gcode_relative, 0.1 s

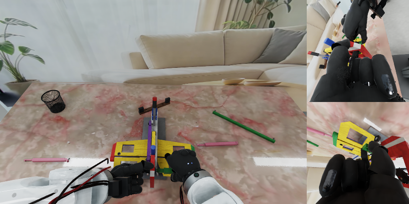R 313 -81 114, 3 49 -87, -100 9 2, 13, tips 6 -144 184, 13 -156 179, -26 -133 97, -14 -131 88, 7 -125 77. L 290 -10 190, 34 -94 2, 2 -2 -100, 26, tips -43 131 192, -34 152 185, -41 124 94, -31 126 85, -12 122 85. Camera 96 -12 689, 68 -1 -73, 0 -100 1

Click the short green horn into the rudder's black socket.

T1 G91 G1 X-0.2 Y1.7 Z0.2 A0.0 B0.0 C0.0 S0.0
T2 G91 G1 X0.0 Y0.0 Z0.0 A0.0 B0.0 C0.0 S12.7
